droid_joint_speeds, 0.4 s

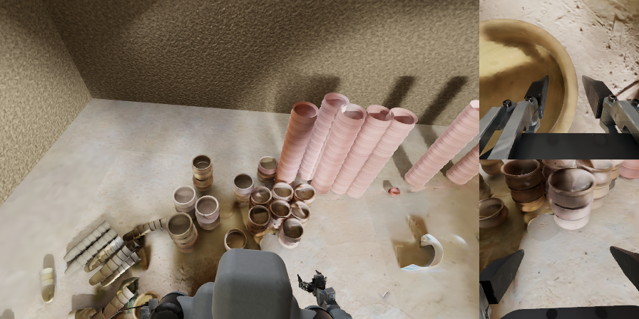R joints -119 53 43 113 31 -3 -11, 306 -327 235, 79 23 -57, 28 -96 -1, 101. L joints 119 -69 -46 -93 -30 8 9, 123 435 51, 57 7 -82, 17 -98 4, 42. Camera -92 33 1547, 65 3 -75, 9 -100 3

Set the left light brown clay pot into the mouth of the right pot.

[0.00, 0.00, 0.00, 0.00, 0.00, 0.00, 0.00, 0.00, 0.00, 0.01, 0.00, -0.01, 0.00, 0.02, 0.00, 1.00]
